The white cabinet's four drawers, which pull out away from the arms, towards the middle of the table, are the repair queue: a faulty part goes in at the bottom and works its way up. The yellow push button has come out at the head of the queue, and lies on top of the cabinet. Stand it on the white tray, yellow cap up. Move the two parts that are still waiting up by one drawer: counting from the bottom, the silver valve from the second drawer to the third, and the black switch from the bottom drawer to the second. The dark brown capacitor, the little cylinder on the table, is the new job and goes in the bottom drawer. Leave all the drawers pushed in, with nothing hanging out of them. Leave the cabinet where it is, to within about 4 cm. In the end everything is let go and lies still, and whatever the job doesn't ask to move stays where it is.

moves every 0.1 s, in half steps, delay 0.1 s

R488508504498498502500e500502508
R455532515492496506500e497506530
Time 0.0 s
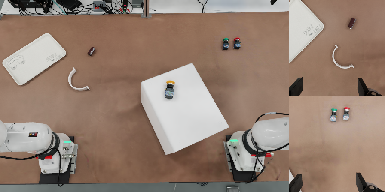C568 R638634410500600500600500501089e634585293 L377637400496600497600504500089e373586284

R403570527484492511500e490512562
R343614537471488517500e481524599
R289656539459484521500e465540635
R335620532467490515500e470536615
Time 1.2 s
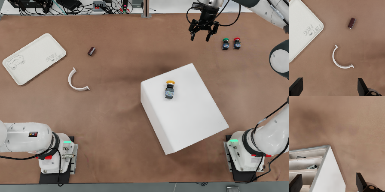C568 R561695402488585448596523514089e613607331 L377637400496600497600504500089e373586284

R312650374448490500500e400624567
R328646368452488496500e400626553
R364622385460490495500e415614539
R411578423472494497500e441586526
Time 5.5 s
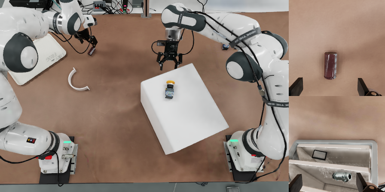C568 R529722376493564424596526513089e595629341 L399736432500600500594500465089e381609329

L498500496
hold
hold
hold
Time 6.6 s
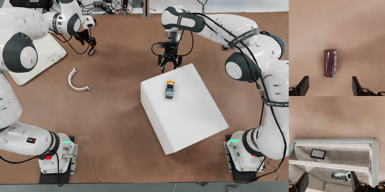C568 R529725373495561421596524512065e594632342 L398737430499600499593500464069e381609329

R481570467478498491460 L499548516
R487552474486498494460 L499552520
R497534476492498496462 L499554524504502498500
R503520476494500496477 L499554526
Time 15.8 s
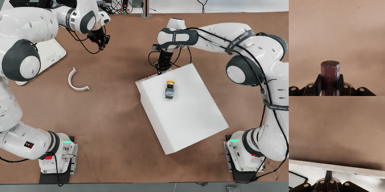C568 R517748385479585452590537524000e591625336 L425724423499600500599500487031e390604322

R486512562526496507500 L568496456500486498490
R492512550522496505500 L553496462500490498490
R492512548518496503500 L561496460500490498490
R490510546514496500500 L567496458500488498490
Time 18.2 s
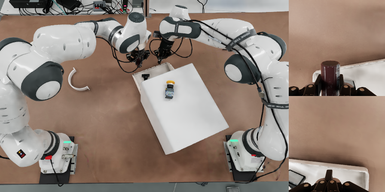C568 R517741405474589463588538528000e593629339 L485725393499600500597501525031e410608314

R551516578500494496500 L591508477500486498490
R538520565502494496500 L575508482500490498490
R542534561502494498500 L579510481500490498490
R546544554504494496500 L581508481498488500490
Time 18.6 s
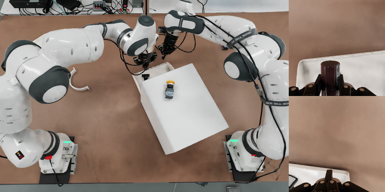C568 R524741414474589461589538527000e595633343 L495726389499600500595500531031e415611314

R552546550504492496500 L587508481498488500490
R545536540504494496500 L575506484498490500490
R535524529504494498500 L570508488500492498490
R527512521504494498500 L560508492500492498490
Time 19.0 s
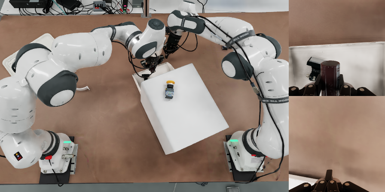C568 R530748419474589461589538527000e597639347 L505726385499600500593501536031e420615313

R521506517504494496500 L552508494500492498490
R518502513504494496500 L546506494498494498490
R518504513504492496500 L542506495498494498490
R518506511504492496500 L536506497
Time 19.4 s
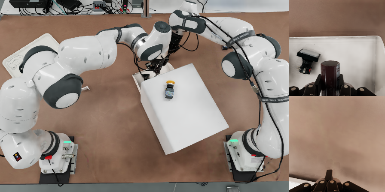C568 R532749421474589461589538527000e597640348 L512726382499600500592501540031e423618313

R518506511504494496500 L534506499
R518506513504494496500 L532506499498496498490
R518506513504494498500 L532506497
R518506513504494498500 L532506497
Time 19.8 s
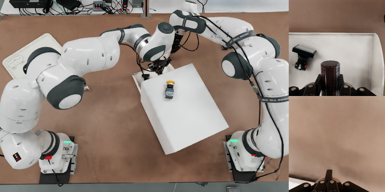C568 R533749421474589461588538528000e597640348 L515727381499600500591501542031e424620313

R518506511504494498500 L528506499
R514504510504494496500 L522504501
R512504508504494496500 L516504503
R510504508504494496500 L514504502
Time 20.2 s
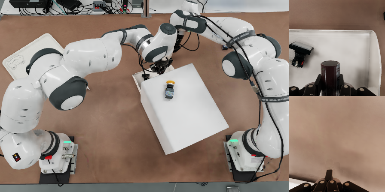C568 R533749422474589461588538528000e598640348 L517727381499600500591501542031e425621313

R510504506504494496500 L512504502
R508502506502496498500 L512504502
R506502504 L512504502
R504502502 L510504500
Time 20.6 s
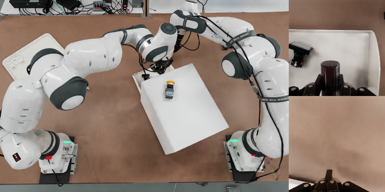C568 R534749422476589462588537529000e598641348 L517727381499600500591501542031e426621313

L506502500
hold
hold
hold
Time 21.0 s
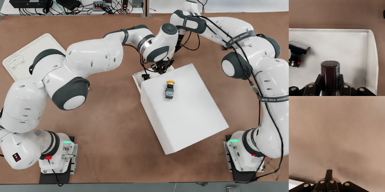C568 R535750423476589462588536530000e598641349 L518727381499600500591500542031e426623314

hold
hold
hold
hold
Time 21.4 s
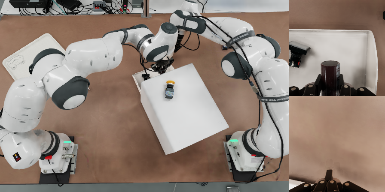C568 R535750423476589462588536530000e598641349 L518727381500600500591500542031e426623314

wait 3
L494524498500510500490
L490550500500524500490
L488570500500528500490
L488580502500526500490
L492564504502518498490
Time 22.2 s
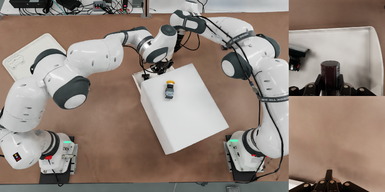C568 R535750423476589462588536530000e598641349 L517732381499600498594501535031e427624315

L496554506504512498490
L498544506504510498490
L496538506504508498490
L496530506504508500490
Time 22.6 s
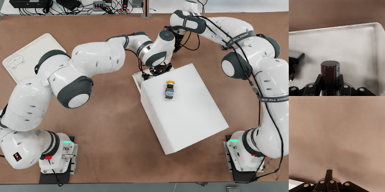C568 R535750423476589462588536530000e598641349 L517741381499600498595501530031e428627316

L496528506504506500490
L498526506504506498490
L500528508506506498490
L500528508506506498490
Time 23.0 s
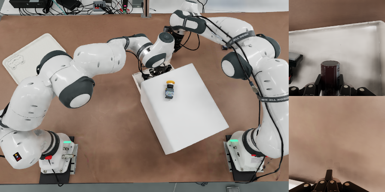C568 R535750423476589462588536530000e598641349 L517743380499600497595502530031e428629317

L498530506504504500490
L496528506504504500490
L498522506504504500490
L500516508506504498490
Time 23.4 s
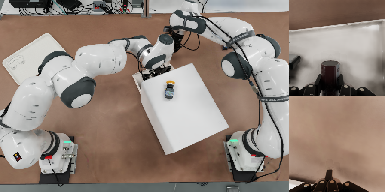C568 R535750423476589462588536530000e598641349 L516746380499600497596502530031e429630317

L500512510506504498490
L500508510506504498490
L498508508504504500490
L498508508504504500490
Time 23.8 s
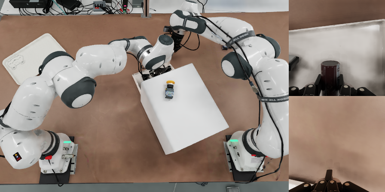C568 R535750423476589462588536530000e598641349 L517747380499600497596501530031e429630317

L496508506504504500490
L498508504
L496504502
hold
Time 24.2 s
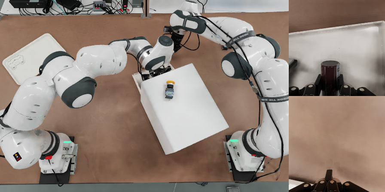C568 R535750423476589462588536530000e598641349 L517748381500600499596501528031e429631318

hold
hold
hold
L498500498500500500531
L498500498500500500531
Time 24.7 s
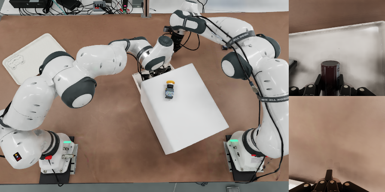C568 R535750423476589462588536530000e598641349 L517748381500600499596501528031e429631318

L498500498500500500531
L498498498500500500525
L500496498500500500512
L500494498
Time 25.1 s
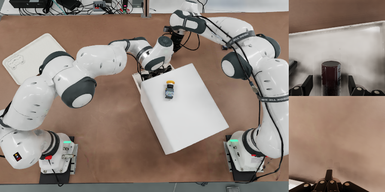C568 R535750423476589462588536530000e598641349 L516748381500600499596501528062e429631318

L500494498
L500496500
hold
hold
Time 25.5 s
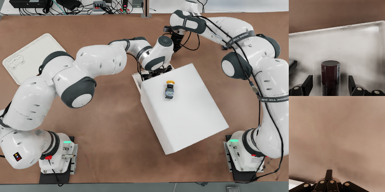C568 R535750423476589462588536530000e598641349 L517748381500600500596500528062e429630317

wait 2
L498470498
L498440500
L484416495500504500500
L468402491498506502500
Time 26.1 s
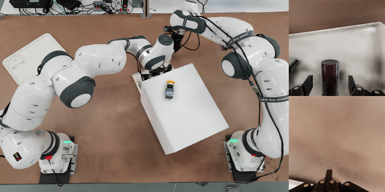C568 R535750423476589462588536530000e598641349 L517742382500600500596499527062e427627317

L439426484498512502500
L423454479498514502500
L417480475498516502500
L439496480498512500500
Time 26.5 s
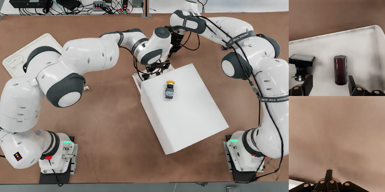C568 R535750423476589462588536530000e598641349 L510733381500600500598500522062e423619314

L451500482500510500500
L462500487500508498500
L466500491500508498500
L470498493500508498500
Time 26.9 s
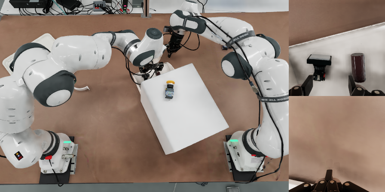C568 R535750423476589462588536530000e598641349 L502733378499600499599501516062e418613313

L476496495500506498500
L480494497
L484494499502504498500
L484496499
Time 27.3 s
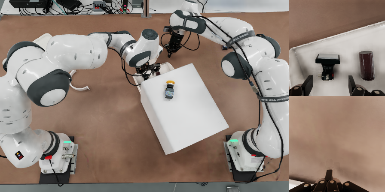C568 R535750422476589462588536530000e598641349 L497733377499600499599501513062e415610312

L484496499502504498500
L490496502
L496496504
L500494506
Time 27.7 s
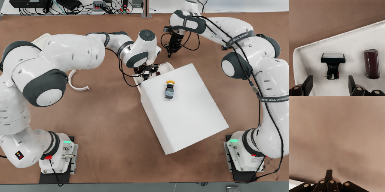C568 R535750422476589462588536530000e598641348 L495733376499600499599501511062e414609311

L504496506
L506496506
L504498506
L504498504
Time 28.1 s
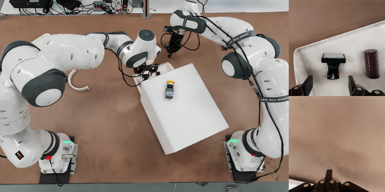C568 R535750422476589462588536530000e598641348 L495732377500600500599501511062e414608311

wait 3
L502524502
L502544502500502500500
L502560502
L502556502
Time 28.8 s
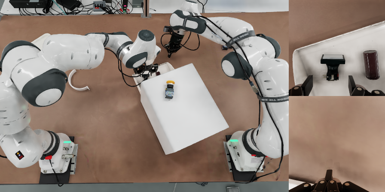C568 R535750422476589462588536530000e598641348 L495734377500600500599500511062e414609311

L502556502498502500500
L502548504
L504542504500502500500
L504538504
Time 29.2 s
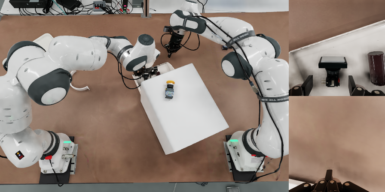C568 R535750422476589462588536530000e598641348 L495741377500600500600500510062e416611313

L504536504
L504534504500502502500
L504534504
L504534504
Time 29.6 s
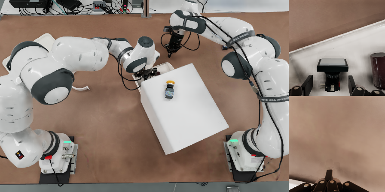C568 R535750422476589462588536530000e598641348 L494744377500600500600500509062e416613314

L506528504
L508524506
L508518506
L508514506
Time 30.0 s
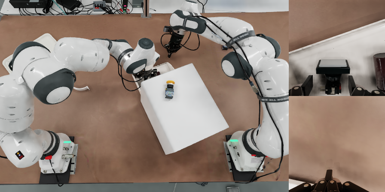C568 R535750422476589462588536530000e598641348 L494746376500600500600500509062e417614315

L508514506
L508514506
L508512506
L508510506
L508506506
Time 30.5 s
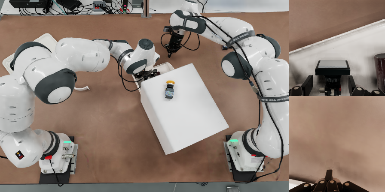C568 R535750422476589462588536530000e598641348 L494747376500600500600501509062e417614315

L506502504
hold
hold
L498496498
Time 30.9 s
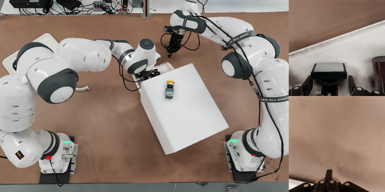C568 R535750422476589462588536530000e598641348 L496748377500600500600500509062e418616316

L496496498
L494498498
L494498500
L494498500
L494498498
